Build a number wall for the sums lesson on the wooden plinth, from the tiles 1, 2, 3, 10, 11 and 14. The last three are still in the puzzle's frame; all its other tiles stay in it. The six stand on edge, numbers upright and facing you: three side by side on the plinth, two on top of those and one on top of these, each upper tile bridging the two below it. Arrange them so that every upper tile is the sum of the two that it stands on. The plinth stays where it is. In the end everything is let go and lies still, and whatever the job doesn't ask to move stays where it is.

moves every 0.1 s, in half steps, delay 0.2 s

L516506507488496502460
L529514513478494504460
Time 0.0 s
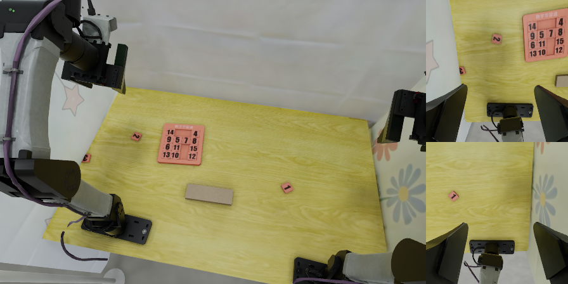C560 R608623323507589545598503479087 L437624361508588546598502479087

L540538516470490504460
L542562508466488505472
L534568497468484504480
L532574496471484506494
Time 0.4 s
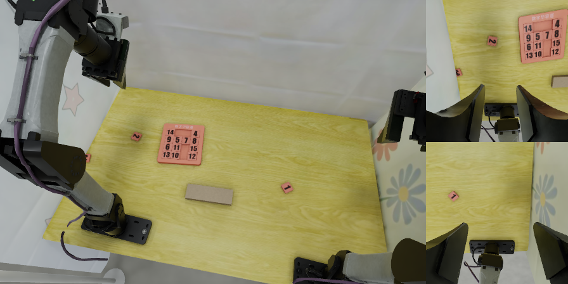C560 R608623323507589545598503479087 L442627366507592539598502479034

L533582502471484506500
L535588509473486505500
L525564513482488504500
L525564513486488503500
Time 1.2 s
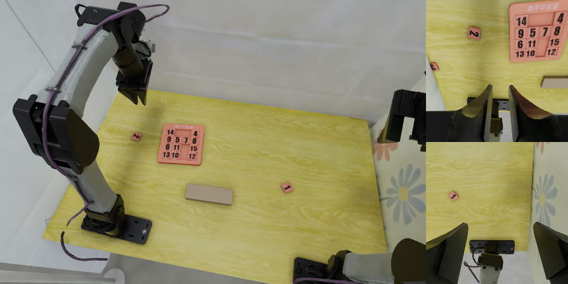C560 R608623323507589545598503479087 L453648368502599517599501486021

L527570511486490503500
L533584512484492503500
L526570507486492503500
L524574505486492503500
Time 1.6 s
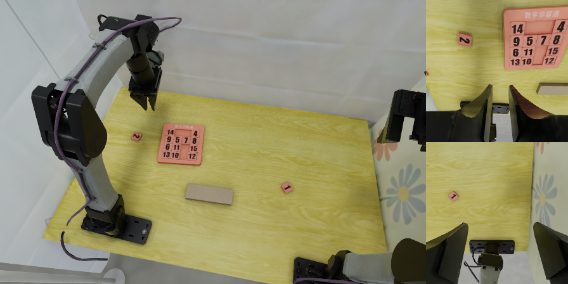C560 R608623323507589545598503479087 L457659370501599510599501489021

L522568506488492500500
L525574505486494501500
L524572499484494501500
L520562496488496500500
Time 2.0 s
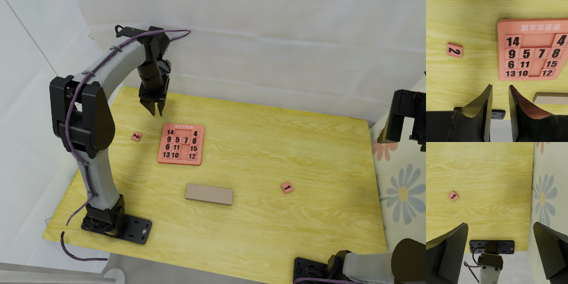C560 R608623323507589545598503479087 L460669373499600505600501491021

L515550493492496500500
L513542491494496499500
L513538491494496499500
L510536490492498500500
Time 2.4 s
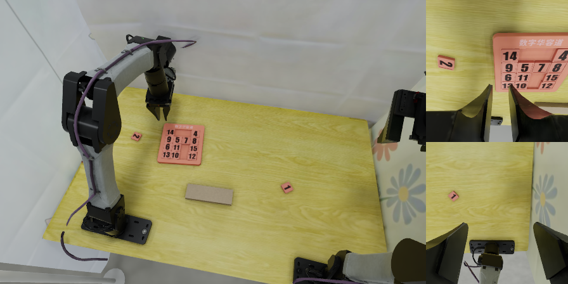C560 R608623323507589545598503479087 L462677374499600503600502492021

L510536490492498500500
L510534488490498502500
L509534486490498502500
L509530484490498500500
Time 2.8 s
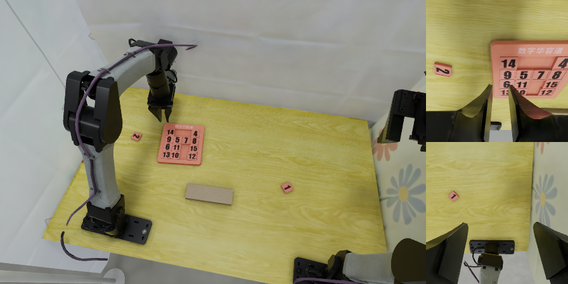C560 R608623323507589545598503479087 L463680375499600503600501493021

L505524483490498502500
L505520483492498502500
L505518483492498500500
L503516483490498502500
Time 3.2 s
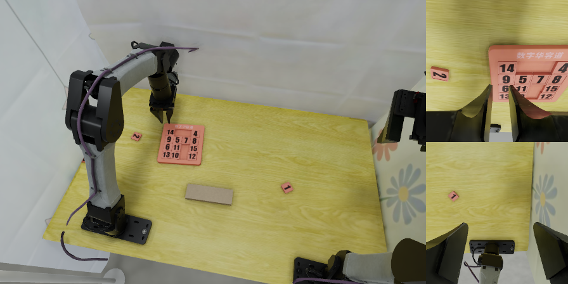C560 R608623323507589545598503479087 L463683375499600503600501492021

L503514483490498502500
L503512483490498502500
L503510485492498500500
L501506485492498500500
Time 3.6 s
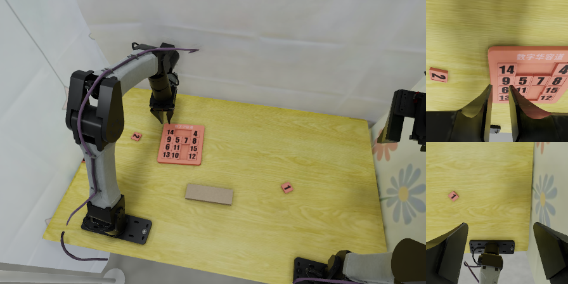C560 R608623323507589545598503479087 L463684375499600503600501493021

L500504488494500499500
L500502488
L498502488
L498500490
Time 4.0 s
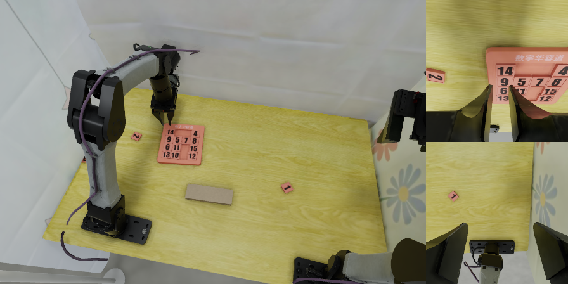C560 R608623323507589545598503479087 L464685375499600501600501493021

L498500492
L499498494
hold
hold
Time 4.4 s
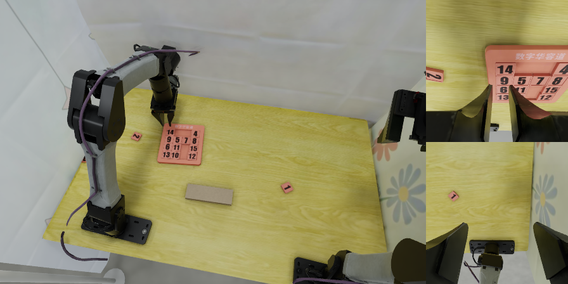C560 R608623323507589545598503479087 L464685374499600500600501493021

hold
hold
hold
L500514498
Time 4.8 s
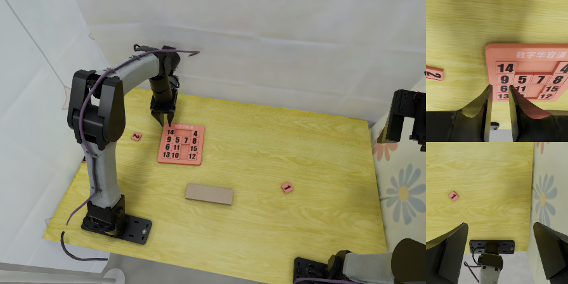C560 R608623323507589545598503479087 L464685373499600499600501493021

L501526496
L502528498
L506526511508500498500
L509524523512500498500
L509524527512500498500
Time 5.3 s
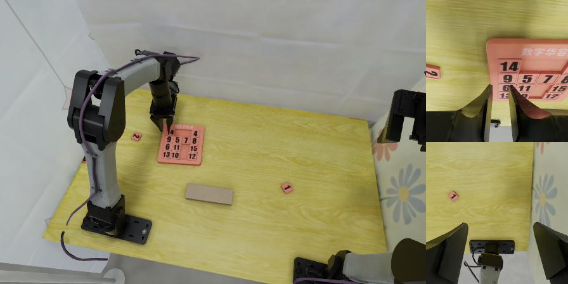C560 R608623323507589545598503479087 L463688369497600494600502493021

L507522527512500498500
L507522527510498498500
L507520523510498498500
L507520523510498498500
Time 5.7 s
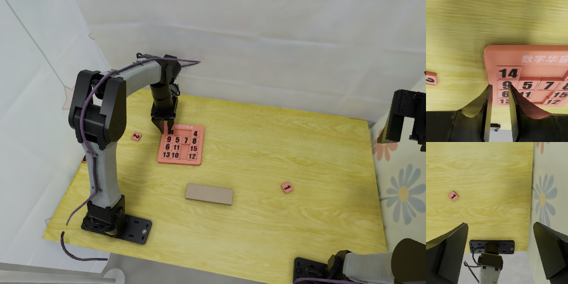C560 R608623323507589545598503479087 L463691369498600495600502493021

L507518523510498498500
L507514523510498498500
L507510523510498498500
L506508521510498498500
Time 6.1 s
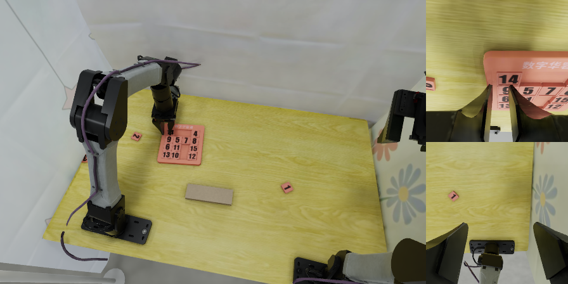C560 R608623323507589545598503479087 L463693369498600495600502493021

L506506521510498498500
L506506521510498498500
L504506520510500498500
L503504516508500498500
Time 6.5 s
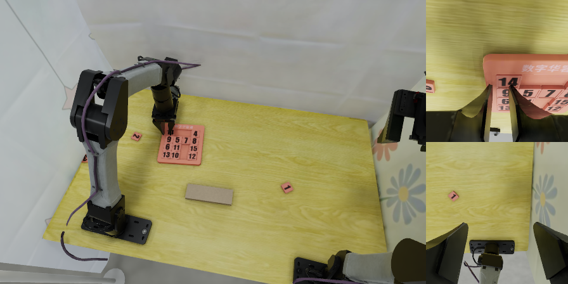C560 R608623323507589545598503479087 L463693370498600495600502493021

L503504516508500498500
L503504516506500499500
L503504516506500499500
L503504516506500499500
L503504516506500499500
L505504513506500499500
L505504513506500499500
L505504513506500499500
L505504513506500499500
L505504513505500497500
L507506513505500497500
L507508513506500499500
L513508514506500499510
L517506513506500499510
L523506514505500497516
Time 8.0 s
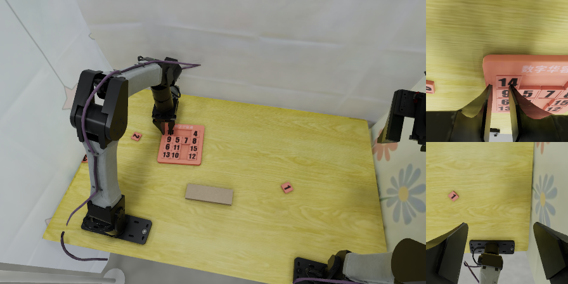C560 R608623323507589545598503479087 L463693370498600496600502493023

L529506513505500497511
L531508510505500495515
L530508508503500495510
L524508505501498496506
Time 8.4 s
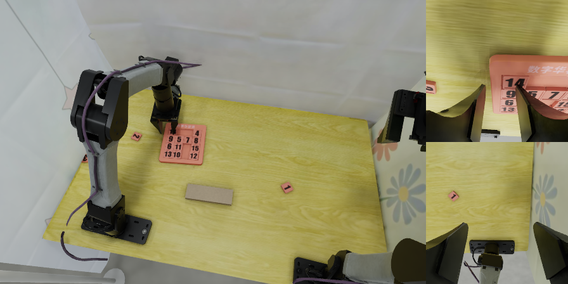C560 R608623323507589545598503479087 L464693371497600498600503493041

L519508504
L517490503
L517470503
L517452503
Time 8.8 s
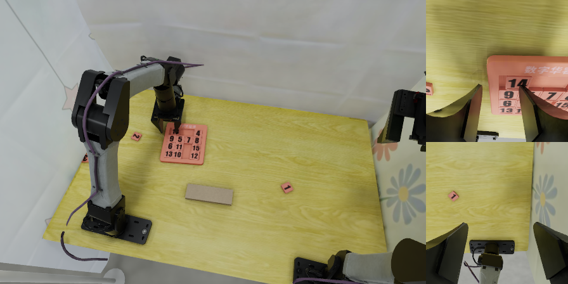C560 R608623323507589545598503479087 L465693371497600499600503492048

L512436500
L501432475494500499500
L496434448486500503500
L493446414478500504489
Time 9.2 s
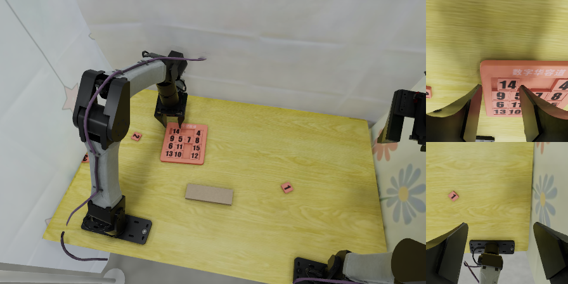C560 R608623323507589545598503479087 L469690376500600506600501493048

L494446397475500505489
L490448408478500504493
L488452409476500505500
L486456411476498505500
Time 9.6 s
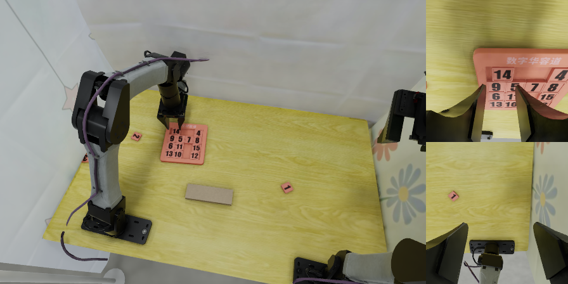C560 R608623323507589545598503479087 L470688372499600503600501492038

L485458407476498505500
L486456419478500504500
L485462434482500504500
L485470444484498503500
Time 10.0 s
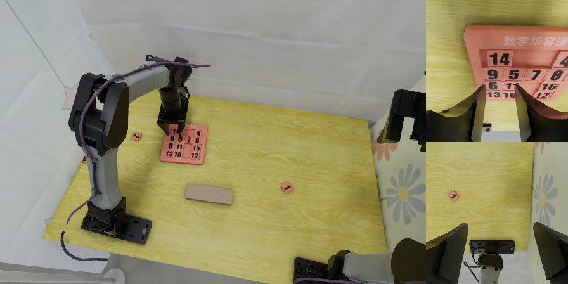C560 R608623323507589545598503479087 L471688365498600498600502492038

L483476446486498503500
L487476454488500502500
L489476464492500500500
L492476471494500499500
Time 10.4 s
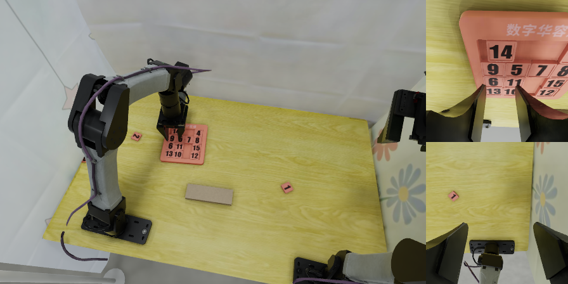C560 R608623323507589545598503479087 L470690361497600494600503493038

L493478473494500499500
L493474473494500499500
L493472473494500499500
L490470471492500500500
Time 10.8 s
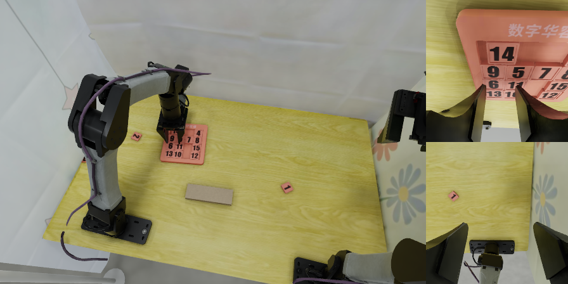C560 R608623323507589545598503479087 L470692360497600494600503493038

L490468471492500502500
L490466471492500502500
L490466471492500502500
L490468471492500502500
L490472471490500502500
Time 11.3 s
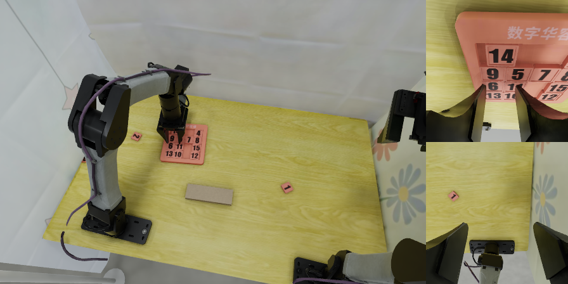C560 R608623323507589545598503479087 L470692361497600494600502493038

L488482470489500504500
L489492474489500504500
L492496481493500504500
L496498489
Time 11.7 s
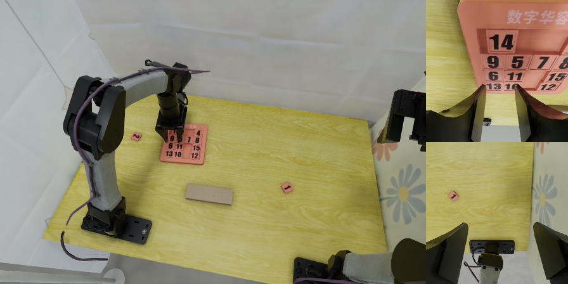C560 R608623323507589545598503479087 L470688359498600494600502493038

L497498495
hold
hold
hold
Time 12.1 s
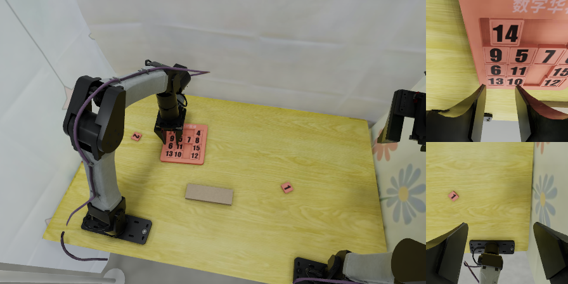C560 R608623323507589545598503479087 L469688357497600491600503493038

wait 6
L511506506
L520510508500502500500
L520510508
L515518511
L509524515
L507530515
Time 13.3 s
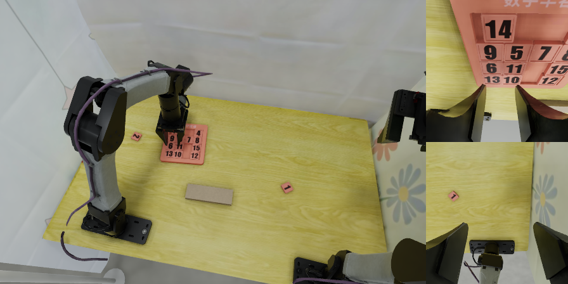C560 R608623323507589545598503479087 L471688356496600491600503492038

L507534515
L507538515
L507542513
L504544511
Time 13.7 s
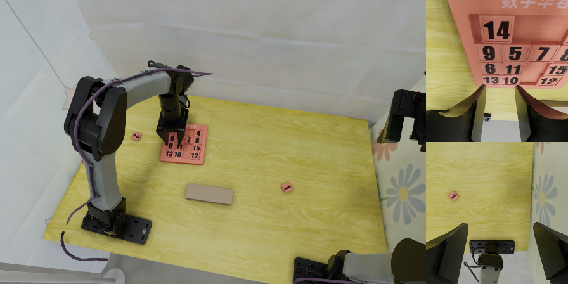C560 R608623323507589545598503479087 L471688356497600491600503492038

L504544511
L504540511
L504536511
L504532511
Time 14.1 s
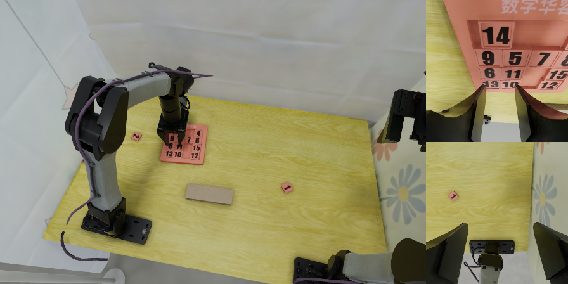C560 R608623323507589545598503479087 L471690356497600492600503492038

L504532509
L504532509
L504530509
L504526507
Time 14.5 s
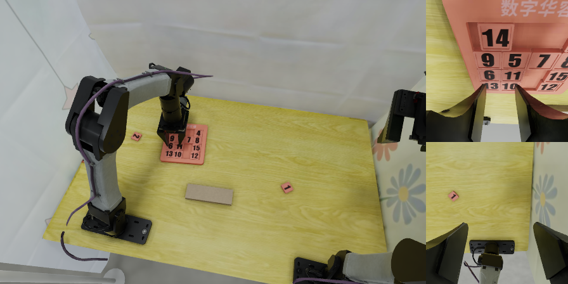C560 R608623323507589545598503479087 L471690357497600492600503492038

L504514507
L501504506
L501504506
L503504505
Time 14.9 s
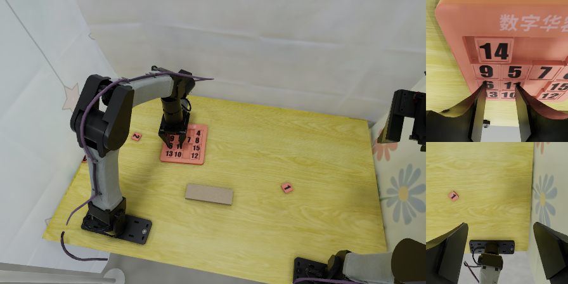C560 R608623323507589545598503479087 L471694357496599490600503492038

L501504506
L501504506
L501504504
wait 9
L502504502
L504504501
L504504501500500500508
L506504501500500500508
L506504501500500500513
L508504498500500500508
L508504498500500500512
L506504499500500500508
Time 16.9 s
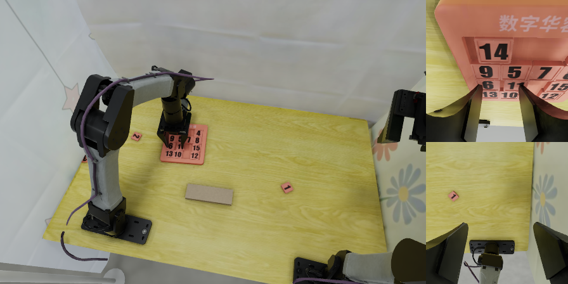C560 R608623323507589545598503479087 L472694357496599490600503492049

L504504499500500502505
L500504500
hold
hold
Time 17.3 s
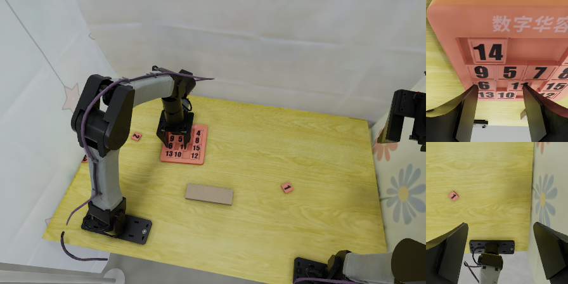C560 R608623323507589545598503479087 L473694357498599490600501492058

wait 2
L500486500
L500468500
L500450500
L498432498
L493426483
L485428468495502505500
L479438447495504505478
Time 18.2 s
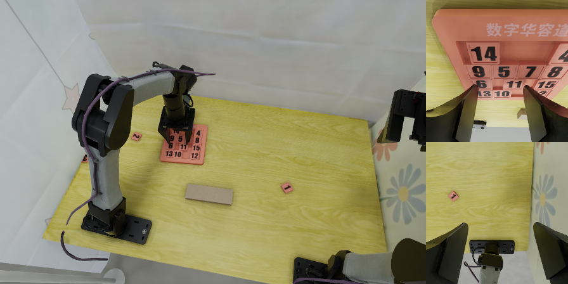C560 R608623323507589545598503479087 L474691360499600493600500493059

L480442441497504505478
L479448437498504502487
L479454447
L482468459
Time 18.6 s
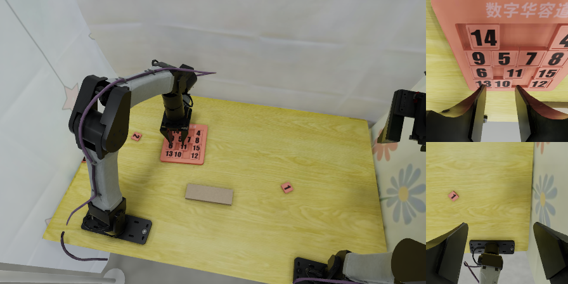C560 R608623323507589545598503479087 L474688357498600491600501491037

L484476469
L486480472
L490480480
L493482487
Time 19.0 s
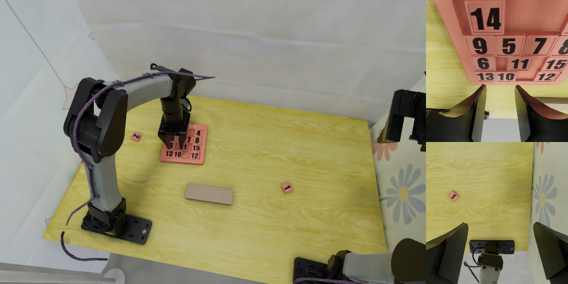C560 R608623323507589545598503479087 L472689352497599489600502491037

L494484491506502499500
L496486491506502499500
L496480491
L496476491
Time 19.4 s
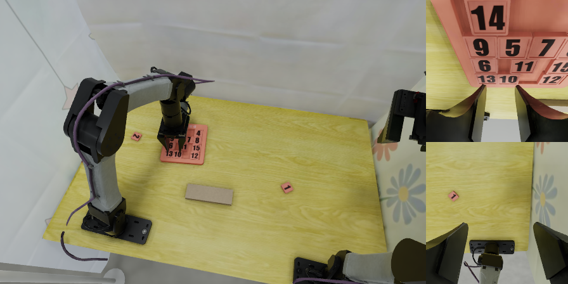C560 R608623323507589545598503479087 L472691351497599488600502491037

L496474491
L494472491
L494472489
L494474489
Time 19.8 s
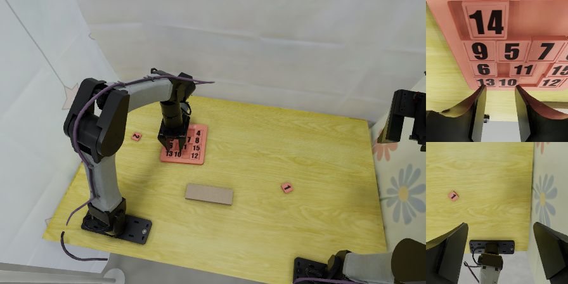C560 R608623323507589545598503479087 L472691352497599489600502491037

L494478491
L494486491
L492496489495500505500
L492498489495500505500
